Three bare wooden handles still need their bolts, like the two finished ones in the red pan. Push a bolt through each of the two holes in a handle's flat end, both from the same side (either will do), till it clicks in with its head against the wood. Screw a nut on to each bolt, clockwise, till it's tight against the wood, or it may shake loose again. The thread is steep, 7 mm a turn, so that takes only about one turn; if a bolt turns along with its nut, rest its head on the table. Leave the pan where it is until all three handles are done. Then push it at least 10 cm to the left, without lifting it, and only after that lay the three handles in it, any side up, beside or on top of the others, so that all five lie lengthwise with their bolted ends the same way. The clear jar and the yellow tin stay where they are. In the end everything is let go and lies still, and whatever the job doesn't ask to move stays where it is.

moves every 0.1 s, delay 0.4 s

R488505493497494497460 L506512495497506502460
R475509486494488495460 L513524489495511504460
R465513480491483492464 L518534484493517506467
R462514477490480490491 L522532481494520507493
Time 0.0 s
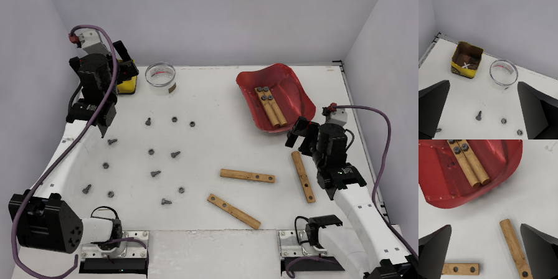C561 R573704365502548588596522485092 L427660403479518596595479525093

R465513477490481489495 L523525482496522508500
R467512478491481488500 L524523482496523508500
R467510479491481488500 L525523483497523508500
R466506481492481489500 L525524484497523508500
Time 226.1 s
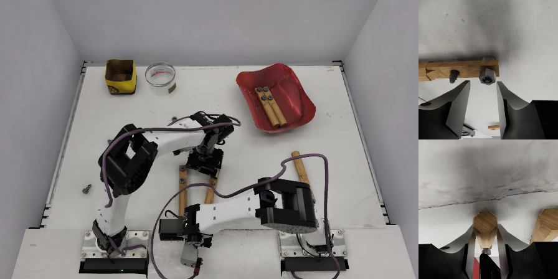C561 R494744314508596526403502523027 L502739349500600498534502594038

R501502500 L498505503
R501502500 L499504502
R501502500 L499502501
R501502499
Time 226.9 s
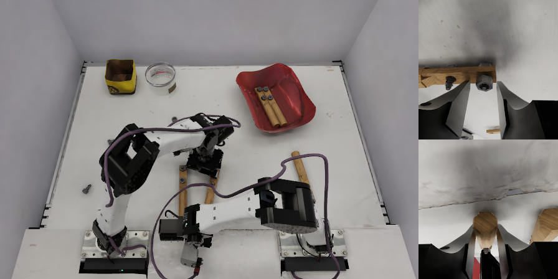C561 R494744314508596526403502523027 L502741350499600500533501594038

R501502500 L500499500500546500500
R501502499 L501495501500554499500
R501502500 L501495498500558500500
R501502500 L500495498500561500500
R501502500 L499495498502546497500
R501502500 L498495497504531493500
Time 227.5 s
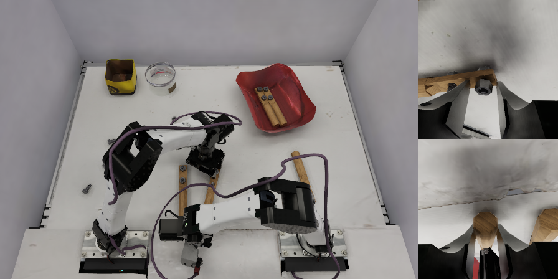C561 R494744314508596526403502523027 L501742351499600500559501581038

R501502500 L499495497503518494500
R501502500 L500495497502511495500
R501502500 L501494497501507497462
R501502500 L501494496501505498462
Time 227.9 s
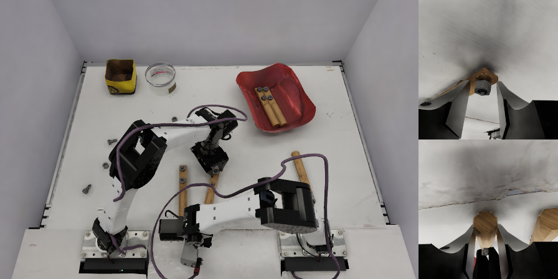C561 R494744314508596526403502523027 L502742351500600501588499548038

R501502500 L500494496500504498475
R501502500 L498494495499504499481
R501502500 L498494495499503500481
R501502500 L498495495499502500481
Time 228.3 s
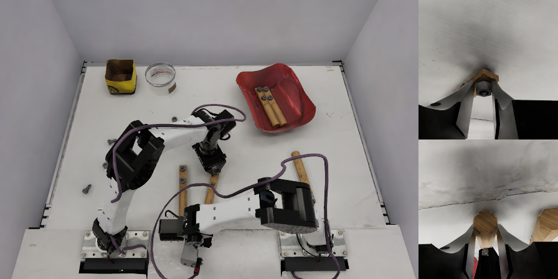C561 R494744314508596526403502523027 L502742352505600504590494542019

R501502500 L498496495497501504490
R501502500 L498498496495500508490
R501502500 L496502495495508508490
R501502499 L494508494496515507490
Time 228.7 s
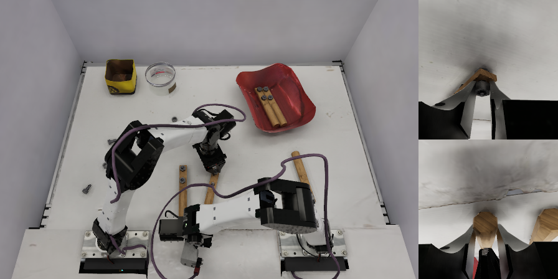C561 R494744314508596527403502523027 L502742352505600504592493540019

R501503498 L495509493497515505490
R501503498 L496509493497534505490
R501503498 L496509493497552506490
R501503498 L496509493497569506490
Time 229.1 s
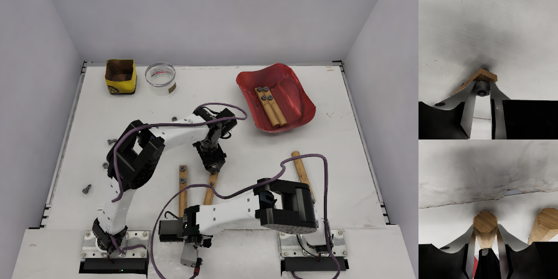C561 R494744314507596528402501522027 L501741352502600503593497536019

R501502498 L500500500500500500490
R501502497497498499490 L500500500500500500490
R501502497497498499490 L499501500499490500490
R501502497 L502500499
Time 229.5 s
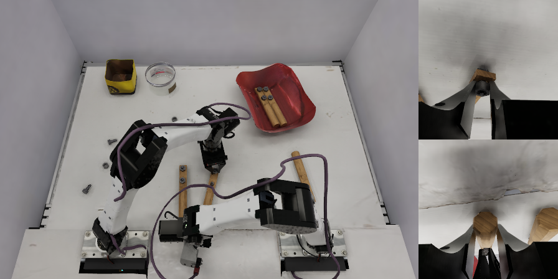C561 R494744314507596528403500523027 L503741352504600504600496502020

R501502497
R501502497 L502500499
R502502497 L502500499500498501519
R501502497 L502500499500498501519
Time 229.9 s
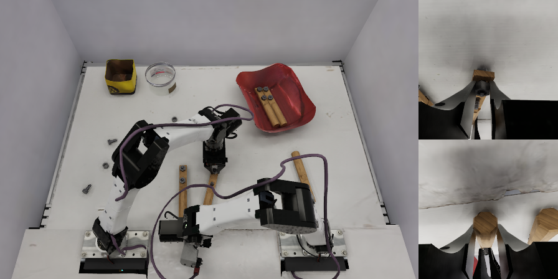C561 R494744314507596528402501522027 L502742352504600504600496500019

R502502497 L501500500500498501518
R501502497 L505500503
R501502497 L508500505502498498500
R501502497 L508500506502499498500
R501502497 L508500506502499498500
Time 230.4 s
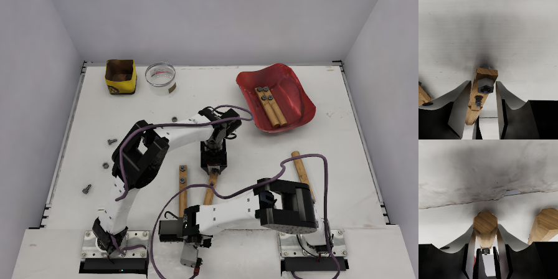C561 R494744314507596528402501522027 L501742351502600502600498500037

R501502497 L506488505499500501500
R501502497 L504478503496500505500
R501502497 L500481501496492505500
R501502497 L494490495495484506500
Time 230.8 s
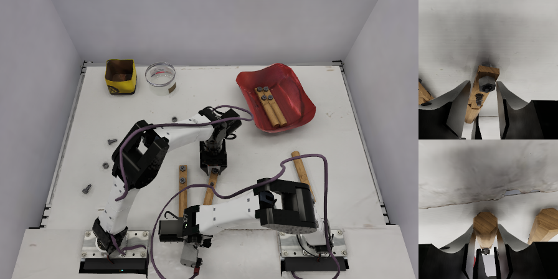C561 R494744314507596528402501522027 L502741351502600502600498502037

R501502497 L487502489494470506500
R501502497 L487505490495458505500
R501502497 L489505492496449504500
R501502497 L491501495498444502500
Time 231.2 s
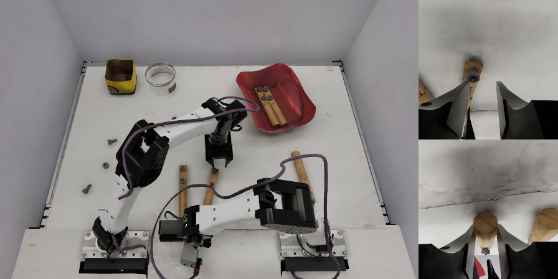C561 R494744314507596528402501522027 L506734355503600503600497507037

R501502497 L496495501501441500500
R501502497 L497492505503440499500
R501502497 L496497504503448499500
R501502497 L494502502502458499500
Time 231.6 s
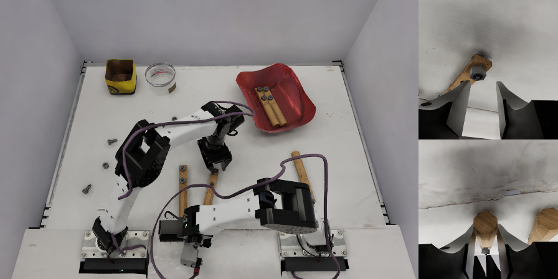C561 R494744314507596528402501522027 L503738350496600497589505545037

R501502497 L493504500502469500500
R501502497 L495505501502480499500
R502502497 L496504502502489499500
R501502497 L496505502502494499500
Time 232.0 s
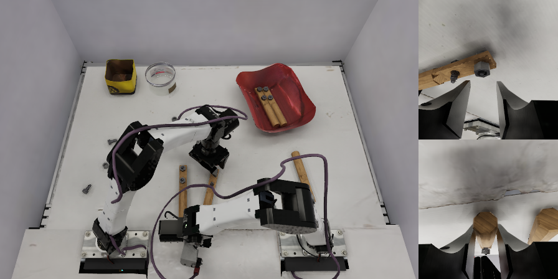C561 R494744314507596528402501522027 L503737350497600497557504582037

R501502497 L496502501501497499500
R501502497 L496502500
R501502497 L496502501
R502502497 L496502500
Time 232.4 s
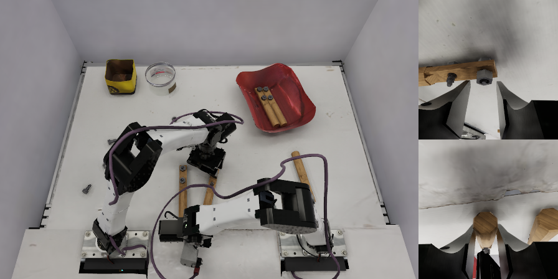C561 R494744314507596528402501522027 L503740350497600498544503590037

R501502497 L495502499
R501502497 L495502499
R501502497 L495502499
R501502497 L495502499
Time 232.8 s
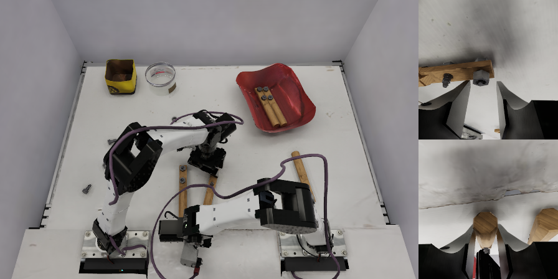C561 R494744314507596528402501522027 L503740350498600499543502590037

R501502497 L494502499
R501502497 L495502499
R501502497 L495502499
R501502497 L496500500
R501502497 L497499501
R501502497 L499498501
R501502497 L500497501
R501502497 L501497500
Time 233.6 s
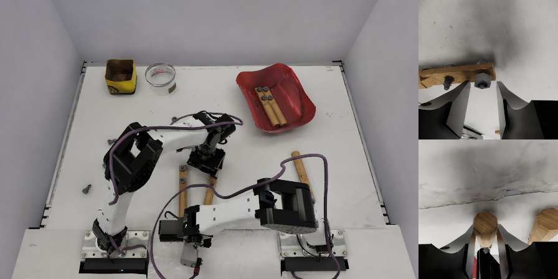C561 R494744314507596528402501522027 L502741350498600498542503591037

R501502497 L501497500
R501502497 L501497500
R501502497
R501502497
R501502497
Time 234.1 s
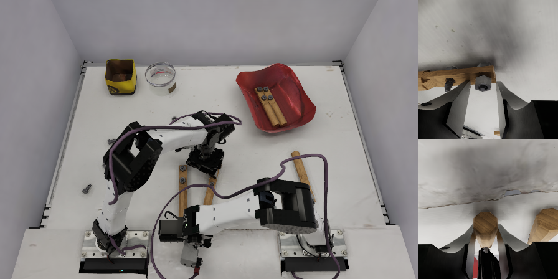C561 R494744314507596528402501522027 L502741350498600498542503591037

R501502497
R501502497 L500500500501504503500
R501502497 L499500500501509505500
R501502497 L499500500501513507500
R501502497 L499500502501515508500
R501502497 L498504500500512508500
R501502497 L496510496499509507500
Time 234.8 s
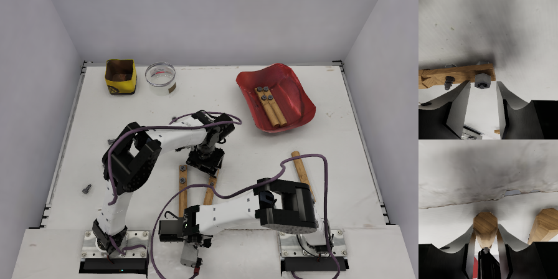C561 R494744314507596528402501522027 L502740350498600499543502590037

R501502497 L494512494498506507462
R501502497 L495511495498504506462
R501502497 L496510495498503505476
R501502497 L496510495498503505500
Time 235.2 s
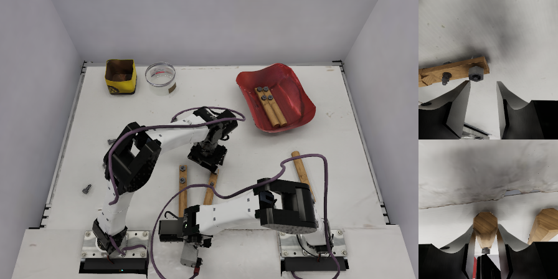C561 R494744314507596528402501522027 L502738352496600502551500586037

R502502497 L497509496498502504500
R501502497 L497507498498502504500
R501502497 L497508498497501499500
R501502497 L497510498496500494500
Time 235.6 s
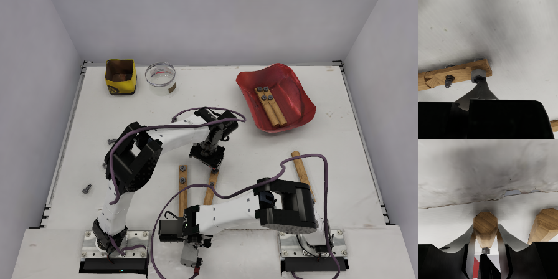C561 R494744314507596528402501522027 L502739352494600502553501585000

R501502497 L494514496497508494500
R501502497 L493518493496515495500
R502502497 L494518493497514498500
R501502497 L493517493497532500500
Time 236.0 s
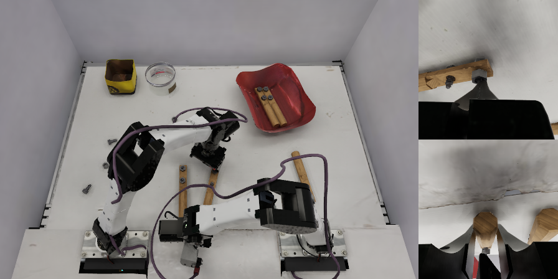C561 R494744314507596528402501522027 L502739352493600501555502583000

R501502497 L493517494497549501500
R501502497 L493517494497565502500
R501502497 L492518494497574503500
R501502497 L491518495497578503500
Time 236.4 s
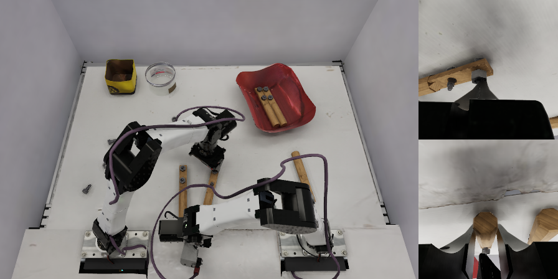C561 R494744314507596528402501522027 L502739351499600502566499575000

R501502497 L489518496498581504500
R501502497 L489518496498582504500
R501502497 L488518497499582504500
R501502497 L488518499499582504500
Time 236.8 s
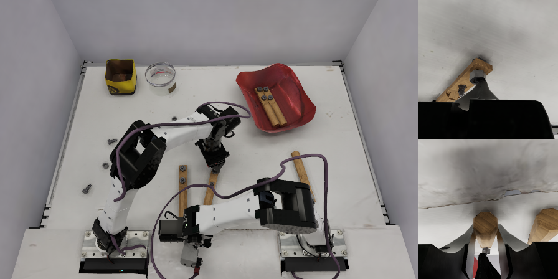C561 R494744314507596528402501522027 L503739352502600502597498523000

R501502497 L488518500499582504500
R501502497 L488519501499582504500
R501502497 L489519502499581504500
R501502497 L490519503499576504500
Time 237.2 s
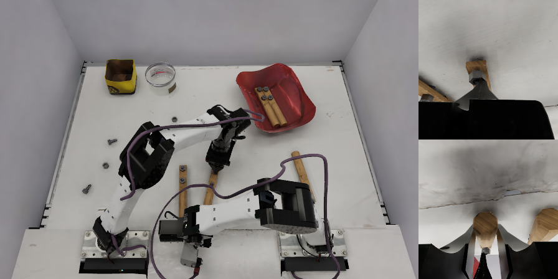C561 R494744314507596528402501522027 L504739350503600501586499448000

R501502497 L491519503499570503500
R501502497 L491519503499562503500
R501502497 L492519504498556502500
R501502497 L493519504498551501500
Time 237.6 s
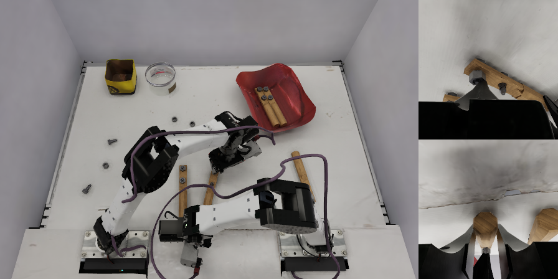C561 R494744314507596528402501522027 L504739349501600500525500403000

R501502497 L494520504498549501500
R501502497 L495520504498548500500
R502502497 L497520504498548500500
R502502497 L498520504498548499500
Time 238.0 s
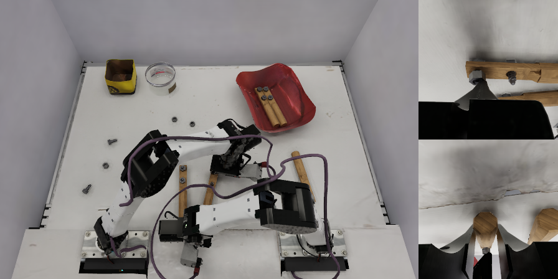C561 R494744314507596528402501522027 L503739348499600500469499405000

R502502497 L498520504498548499500
R502502497 L502513505498543498500
R502502497 L505507507498538498500
R502502497 L506507506498525498500
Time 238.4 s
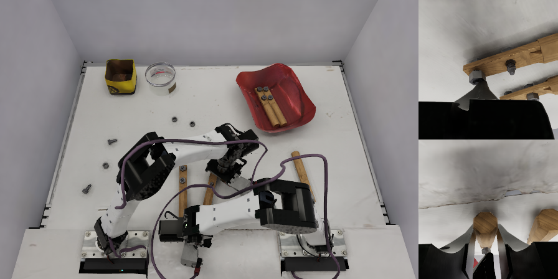C561 R494744314507596528402501521027 L501739348497600500430498429000

R502502497 L506507505498515496500
R502502497 L506507505498507495500
R502502497 L506507505499503495500
R502502497 L506507504499501494500
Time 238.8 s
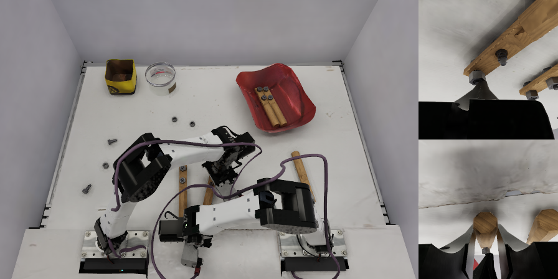C561 R493744314507596528402501520027 L501739349494600500408494460000

R502502497 L506507505499500494500
R502502497 L506507504499499494500
R502502497 L506508504499499494500
R502502497 L506494504499499494538
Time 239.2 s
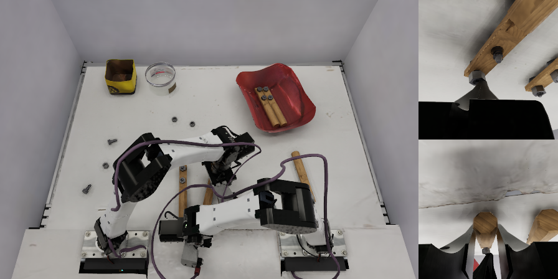C561 R493744314507596528402501520027 L500739349493600499406493466000

R502502497 L506481505499499494538
R502502497 L508484505500491494532
R501502497 L519488509503483489500
R501502497 L520491509504461489500
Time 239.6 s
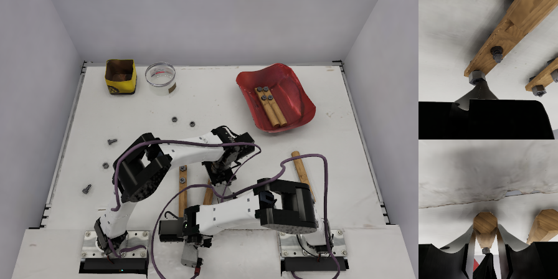C561 R494744314507596528402501521027 L500739349492600499406492467006

R501502497 L513497505503441492500
R501502497 L510499503502426493500
R501502497 L506498500502418494500
R501502497 L502496498501414494500
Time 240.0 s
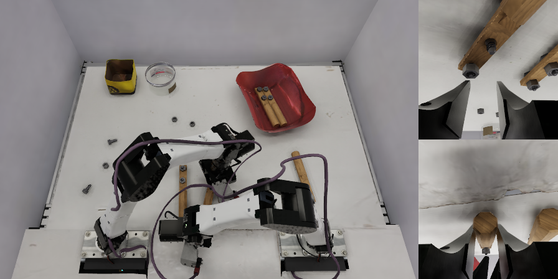C561 R494744314507596528402501522027 L500736350492600499410493458038

R501502497 L501495498501412494500
R501502497 L502495497501411495500
R501502497 L504496496500411495500
R501502497 L506496496501411495500
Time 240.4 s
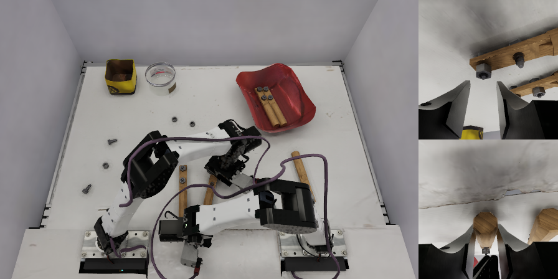C561 R494744314507596528402501522027 L502738351494600501454498411038

R501502497 L506496496501411495500
R501502497 L508495498501411494500
R501502497 L510495499502412494500
R501502497 L510497500502426494500
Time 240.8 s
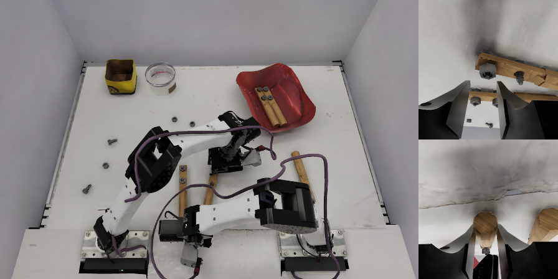C561 R494744314507596528402501522027 L500738352494600501530503405038

R501502497 L509499499502441494500
R501502497 L510499501502461494500
R501502497 L510498505504475493500
R501502497 L509498509505485492500
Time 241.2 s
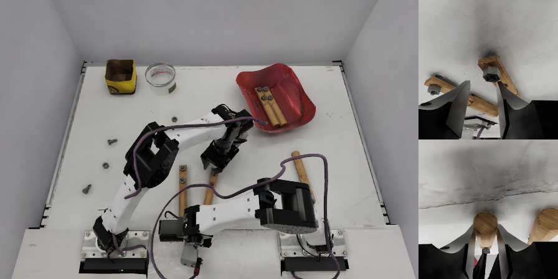C561 R494744314507596528402501522027 L499739351493600498588506453038

R501502497 L508497510505490492500
R501502497 L509496511505492492500
R501502497 L510497512504493493500
R501502497 L510497512504494493500
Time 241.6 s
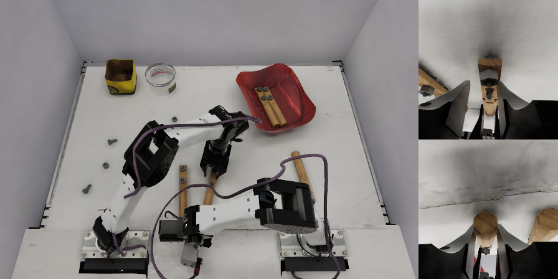C561 R494744314507596528402501522027 L499742348492600495597507478038

R501502497 L509497512504494493500
R501502497 L509497512504494493500
R501502497 L509497512504494493500
R501502497 L509497512504494493500
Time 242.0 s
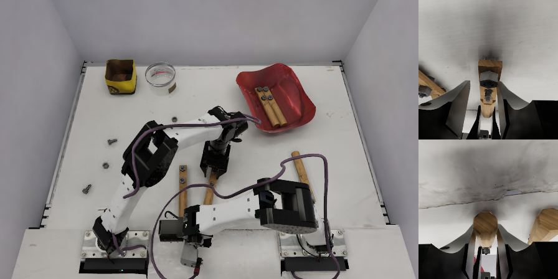C561 R494744314507596528402501522027 L499742348492600496598507480038

R501502497 L509497512504494493500
R501502497 L509497511504495494500
R501502497 L509497511504496494500
R501502497 L508497510505498495500
R501502497 L508497509505499496500
R501502497 L506497507504500497500
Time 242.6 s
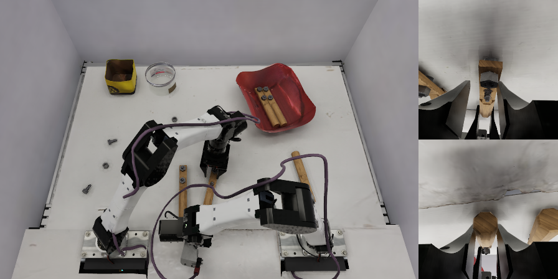C561 R494744314507596528402501522027 L500742348494600494598505483038

R501502497 L503496503
R501502497 L498495497
R501502497 L496494494
R501502497 L496494494
